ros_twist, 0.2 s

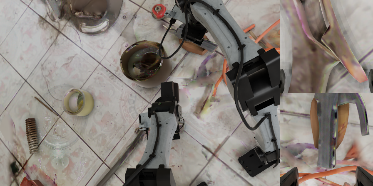R 423 -226 147, 8 4 -100, 42 -91 0, 66. L 278 59 21, 14 31 -94, 90 -44 -1, 98. Camera 118 -82 868, 34 17 -92, -53 -77 -34

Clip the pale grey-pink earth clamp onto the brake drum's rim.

right_twist: {linear: {x: 0.000, y: 0.000, z: 0.000}, angular: {x: 0.00, y: 0.00, z: 0.00}}
right_gripper: {position: 0.066}
left_twist: {linear: {x: -0.001, y: 0.003, z: 0.001}, angular: {x: 0.00, y: 0.00, z: 0.00}}
left_gripper: {position: 0.098}
